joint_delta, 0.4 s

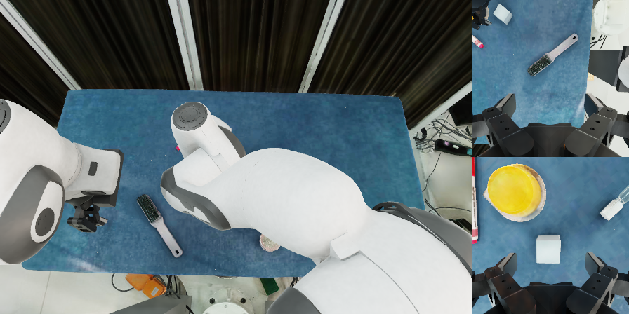R joints 21 25 14 -121 -10 145 32, 476 78 71, 0 -1 -100, -58 -81 1, 85. L joints 1 -40 0 -154 -1 113 44, 328 250 301, -2 -1 -100, -100 -3 2, 85. Camera 209 -22 907, 35 2 -94, 6 -100 0

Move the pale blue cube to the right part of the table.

R519560481512483547525500
